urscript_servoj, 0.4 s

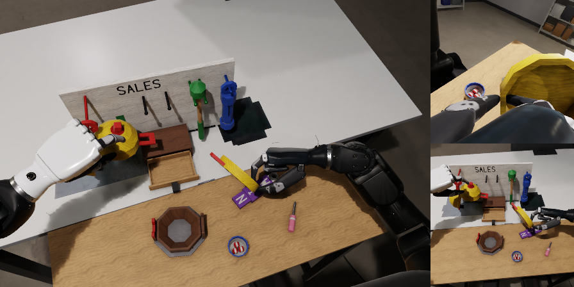R joints -37 -34 19 7 11 -5 50, 409 -90 148, -47 82 -32, 79 56 27, 6, tips -30 93 168, -32 127 174, -32 98 117, -52 101 114, -69 103 109. L joints -83 64 -97 12 16 -26 43, 507 169 278, 41 -66 -63, 18 -61 77, 33, tips -7 85 173, -7 138 185, 6 98 122, 25 101 123, 44 103 122. Camera 141 72 862, 48 -13 -87, -25 -97 0
servoj([-0.6394, -0.6020, 0.3372, 0.1162, 0.2000, -0.0880, 0.8799]) # right
rq_move(240) # right
set_thumb([-0.030, 0.093, 0.168]) # right
set_index([-0.032, 0.127, 0.174]) # right
set_middle([-0.032, 0.098, 0.117]) # right
set_ring([-0.052, 0.101, 0.114]) # right
set_little([-0.069, 0.103, 0.109]) # right
servoj([-1.4544, 1.1218, -1.7014, 0.2180, 0.2741, -0.4479, 0.7473]) # left
rq_move(170) # left
set_thumb([-0.007, 0.085, 0.173]) # left
set_index([-0.007, 0.138, 0.185]) # left
set_middle([0.006, 0.098, 0.122]) # left
set_ring([0.025, 0.101, 0.123]) # left
set_little([0.044, 0.103, 0.122]) # left

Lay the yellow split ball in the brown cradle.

servoj([-0.6419, -0.6934, 0.3662, 0.0104, -0.0064, 0.0447, 0.8076]) # right
rq_move(255) # right
servoj([-1.7064, 1.1607, -1.8474, 0.1587, 0.0492, -0.3549, 0.3831]) # left
set_thumb([-0.007, 0.086, 0.173]) # left
set_index([-0.007, 0.137, 0.185]) # left
